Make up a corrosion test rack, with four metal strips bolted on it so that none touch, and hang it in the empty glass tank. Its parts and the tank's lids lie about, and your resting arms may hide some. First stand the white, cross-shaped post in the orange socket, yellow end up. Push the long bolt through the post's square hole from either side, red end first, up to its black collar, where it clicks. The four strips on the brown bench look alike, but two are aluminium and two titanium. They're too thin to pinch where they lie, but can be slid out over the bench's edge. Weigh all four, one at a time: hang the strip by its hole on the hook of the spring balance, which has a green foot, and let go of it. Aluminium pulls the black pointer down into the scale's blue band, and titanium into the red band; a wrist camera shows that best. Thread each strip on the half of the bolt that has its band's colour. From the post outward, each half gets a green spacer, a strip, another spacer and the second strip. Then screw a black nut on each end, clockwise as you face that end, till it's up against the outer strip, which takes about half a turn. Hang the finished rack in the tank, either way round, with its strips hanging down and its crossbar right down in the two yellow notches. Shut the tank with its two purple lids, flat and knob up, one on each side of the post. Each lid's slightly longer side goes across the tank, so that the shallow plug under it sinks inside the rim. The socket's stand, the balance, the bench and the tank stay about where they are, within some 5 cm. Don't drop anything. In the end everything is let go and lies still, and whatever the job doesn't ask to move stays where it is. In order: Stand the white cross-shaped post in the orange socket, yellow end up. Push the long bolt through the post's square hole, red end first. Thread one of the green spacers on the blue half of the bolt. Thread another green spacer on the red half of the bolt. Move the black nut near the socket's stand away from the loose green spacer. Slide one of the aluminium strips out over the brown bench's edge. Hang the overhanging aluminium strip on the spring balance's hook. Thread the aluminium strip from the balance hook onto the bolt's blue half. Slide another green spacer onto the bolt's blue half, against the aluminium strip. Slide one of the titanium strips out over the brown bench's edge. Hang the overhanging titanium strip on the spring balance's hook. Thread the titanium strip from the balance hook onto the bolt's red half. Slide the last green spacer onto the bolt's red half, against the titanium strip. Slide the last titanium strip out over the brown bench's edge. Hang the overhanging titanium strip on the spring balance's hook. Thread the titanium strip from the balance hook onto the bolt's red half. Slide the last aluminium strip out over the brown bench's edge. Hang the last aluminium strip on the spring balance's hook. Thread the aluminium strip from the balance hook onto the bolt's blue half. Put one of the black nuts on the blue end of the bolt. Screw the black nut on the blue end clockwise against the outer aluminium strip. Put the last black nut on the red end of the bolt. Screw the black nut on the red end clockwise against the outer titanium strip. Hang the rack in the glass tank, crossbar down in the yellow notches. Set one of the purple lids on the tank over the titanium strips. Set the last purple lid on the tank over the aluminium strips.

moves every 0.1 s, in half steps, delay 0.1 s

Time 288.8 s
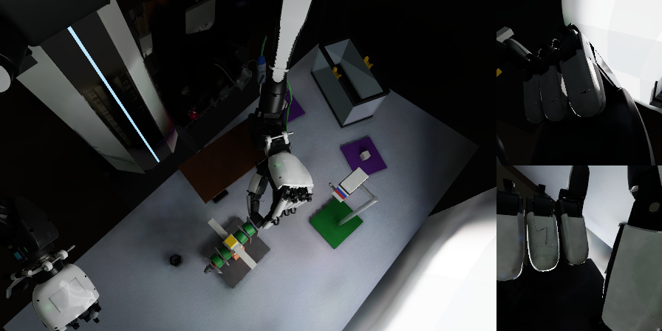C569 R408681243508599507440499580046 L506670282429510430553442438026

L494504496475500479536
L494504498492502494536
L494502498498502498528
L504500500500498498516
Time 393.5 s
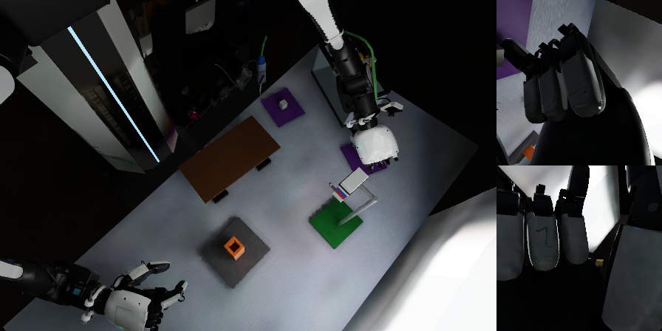C569 R456692254572512568431518570044 L586708332483598495533500406016

L500498498500500500488
L500500500500500500488
L500500500500498500488
L500474500
L500448498
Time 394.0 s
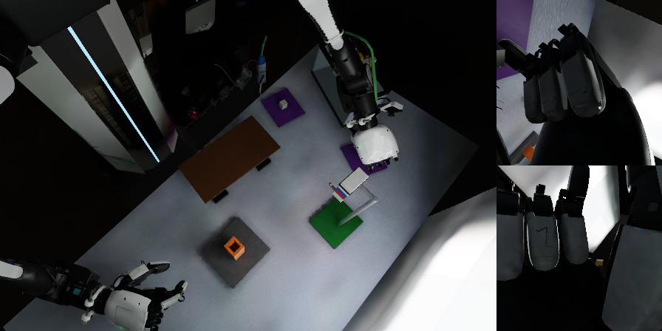C569 R456692254572512568431518570044 L586708333483598495533501406016

L502456498
L510472499
L506490502
L502496500
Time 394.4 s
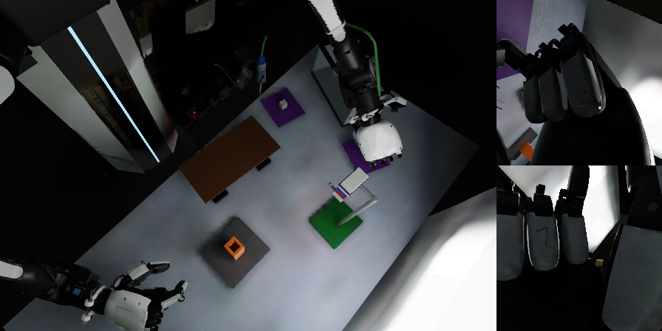C569 R456692254572512568431518570044 L586702333483598495533501406016

hold
L500496498
hold
hold
hold
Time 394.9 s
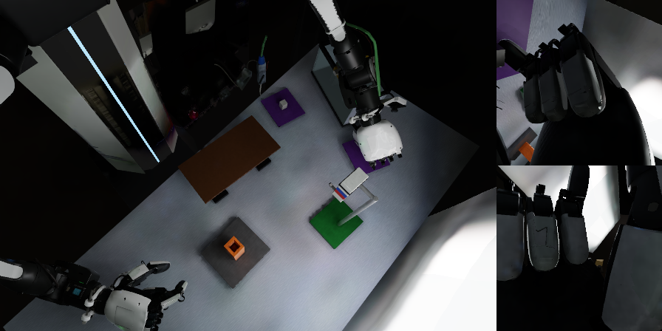C569 R456692254572512568431518570044 L586702333483598495534501406016

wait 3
L509474510512492495490
L517446517524482491490
L523422523525474485490
L526416527525472481490
L518420531523470481490
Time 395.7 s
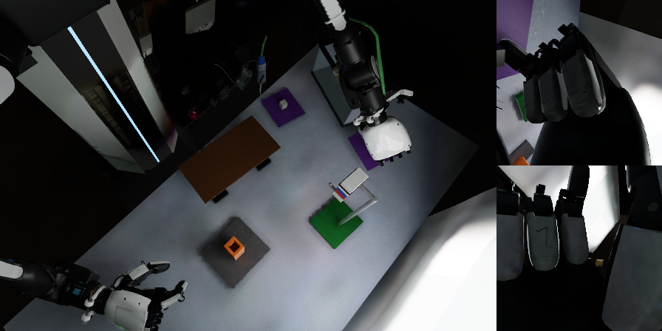C569 R456692254572512568431518570044 L589690336493599511547513413016

L510424527521470481490
L506432530517468483490
L498440532509464489490
L494454534504462494490
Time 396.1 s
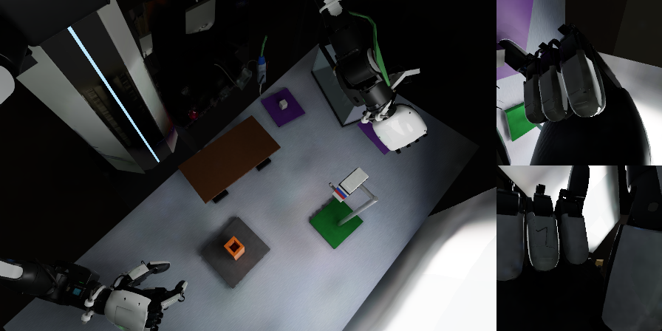C569 R456692254572512568431518570044 L591678341500598521564516425016

L492462535498460498490
L492470535494460500490
L492474533492460500490
L492476533492462500490
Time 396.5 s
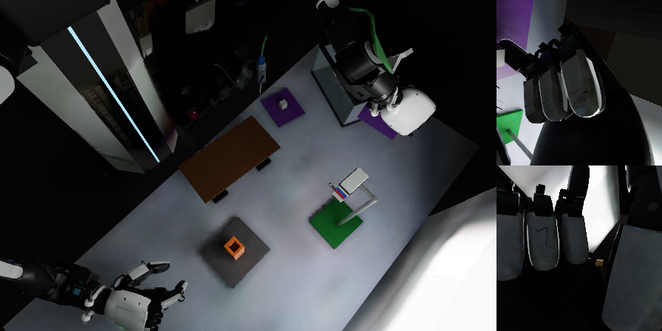C569 R456692254572512568431518570044 L589670349494599516585513449016

L492476533490462501490
L492478533490462499490
L492478535490462499490
L492478535490462499490
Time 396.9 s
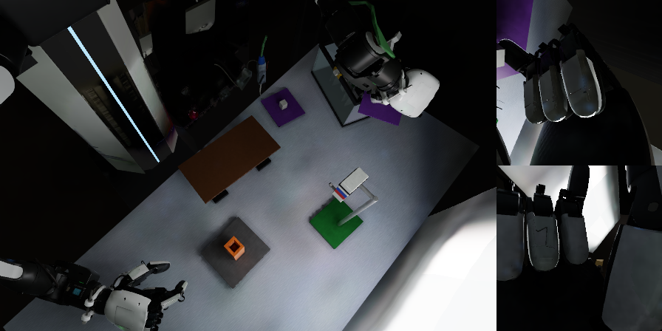C569 R456692254572512568431518570044 L587666355491599506595510472016

L492478533488462497490
L492480535488462495490
L492482535490462495490
L492482535490462495490
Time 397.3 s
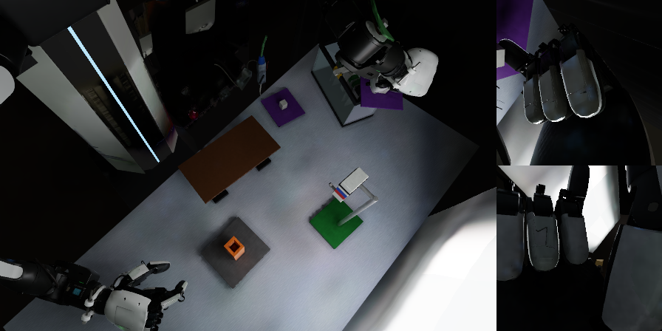C569 R456692254572512568431518570044 L586662361494600494600506498016

L492484535490462495490
L492490537490462493490
L492496537492462492490
L492516535496472494490
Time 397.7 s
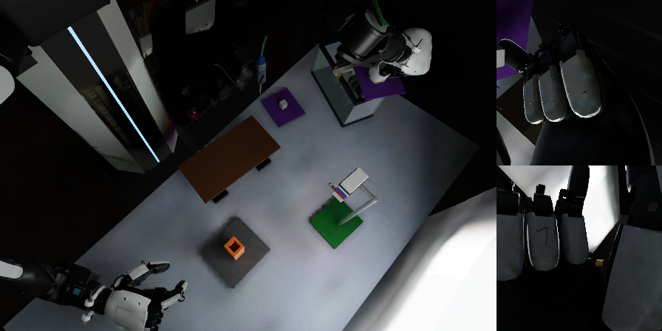C569 R456692254572512568431518570044 L585660366500599485598503522016

L493530526498484496490
L495534524502492498490
L497530516
L499524512
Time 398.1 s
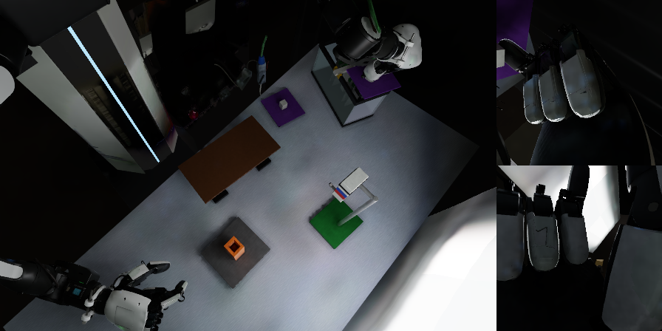C569 R456692254572512568431518570044 L583665371505598482594502534016

L498520506
L498516506
L498516504
L498516502
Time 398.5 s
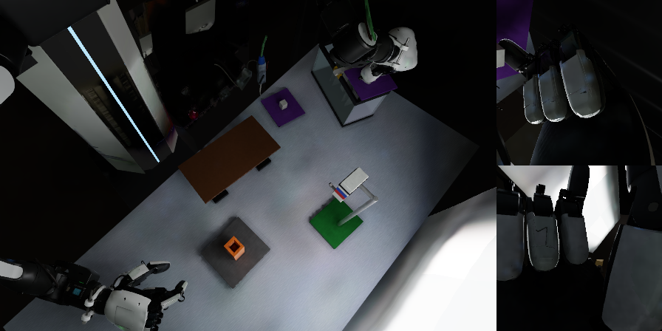C569 R456692254572512568431518570044 L583669372505598482594501534016

L498516502
L498514502
L498508500
L498504500
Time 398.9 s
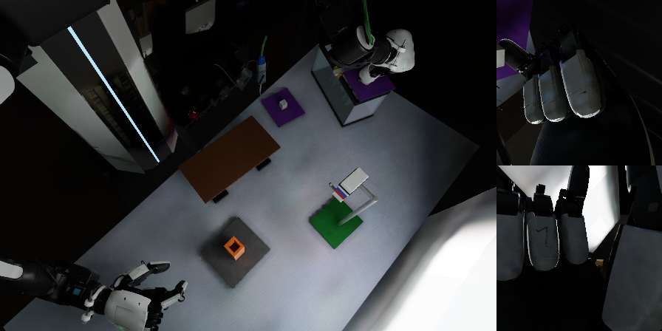C569 R456692254572512568431518570044 L583671373505598483594501534016

hold
hold
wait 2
L498504502
L494506508500500502490
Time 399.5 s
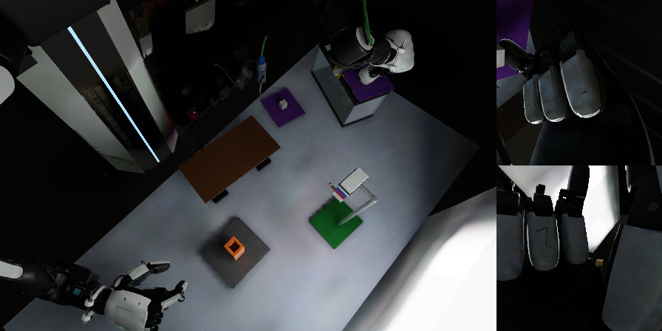C569 R456692254572512568431518570044 L583672373505598483594501534016

L495506510
L498506508
L502506506
L500508504
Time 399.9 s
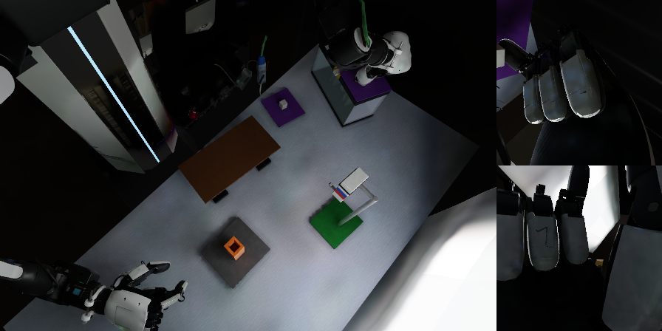C569 R456692254572512568431518570044 L582673374504598483594502533016

L500510502
L500510504
L500512502
L500500500
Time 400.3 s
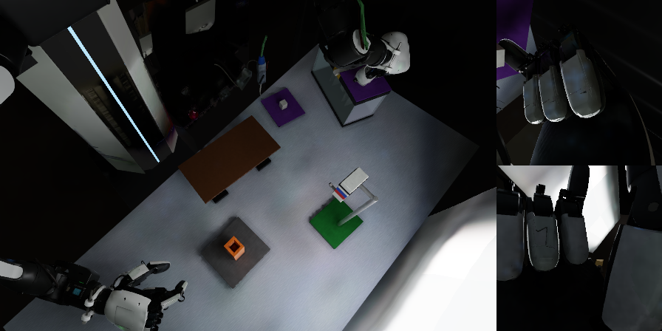C569 R456692254572512568431518570044 L583674375506598483594500534016

L500500500500500500490
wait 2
L500500500500500500526
L500502500500500500526
L500502500500500500518
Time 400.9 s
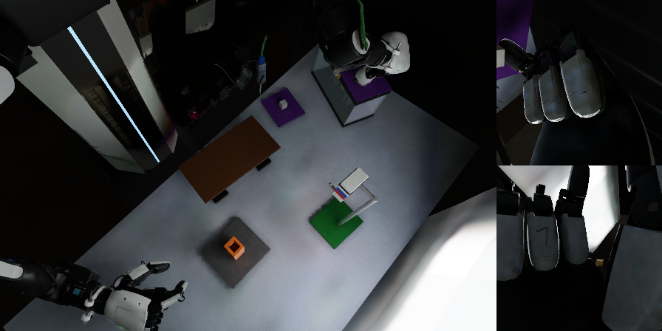C569 R456692254572512568431518570044 L583675375506598483594500534024

L500500500500500500512
L500500498500500500509
L500500500500500500507
L500500500500500500506
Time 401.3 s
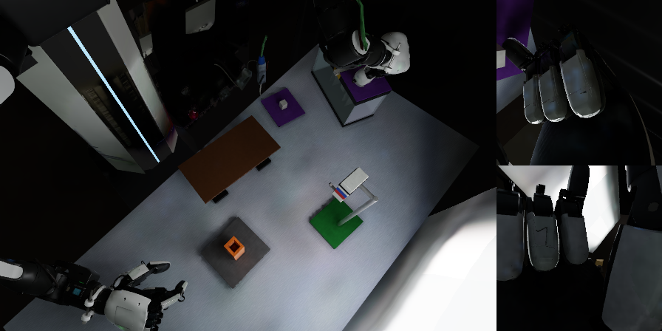C569 R456692254572512568431518570044 L582675375505598483594500533031

L500500500500500500505
L500500500500500500505
L502468494502500498508
L501436486504502498508
L489444489511506489507
L472468500521510485506
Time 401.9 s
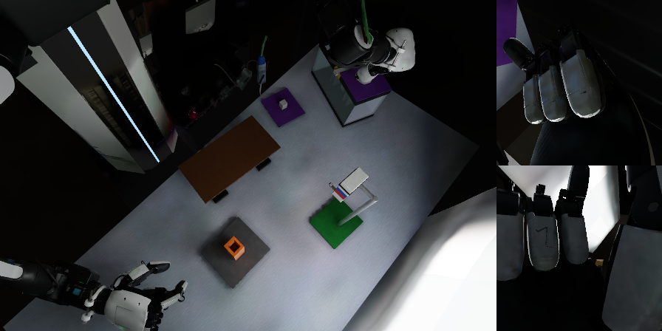C569 R456692254572512568431518570044 L583666373509599488595495531034

L456490507529518484506
L454500505529522484505
L450508509531524484505
L449510511529526482505
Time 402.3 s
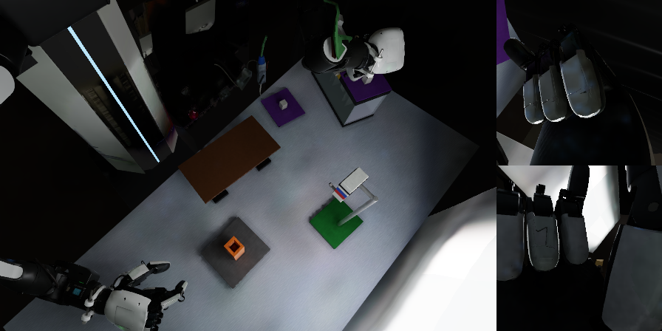C569 R456692254572512568431518570044 L575665375521598505596479517035

L445518511527530486505
L443524511526534491505
L441530513522536495505
L437534514520538497505
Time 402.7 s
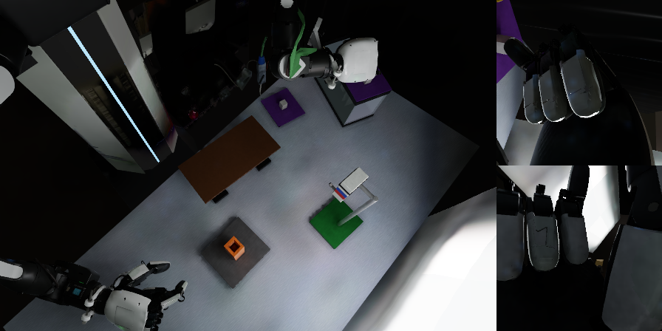C569 R456692254572512568431518570044 L566668376532594514595468492035

L437536516516540501500
L435540516512540505500
L437542520511540511500
L439544522511538513500
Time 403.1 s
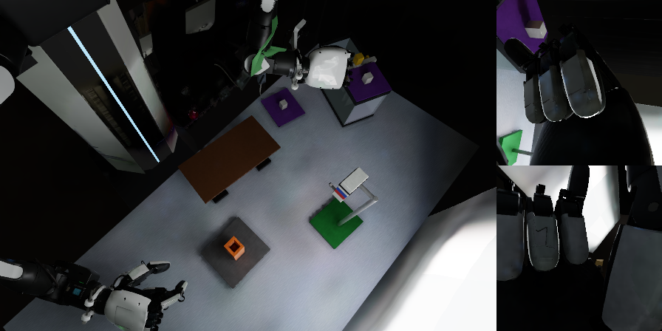C569 R456692254572512568431518570044 L555676378535593509589470465035

L443542523509536518500
L443546521507536522500
L447542523505534524500
L449542523505532526500
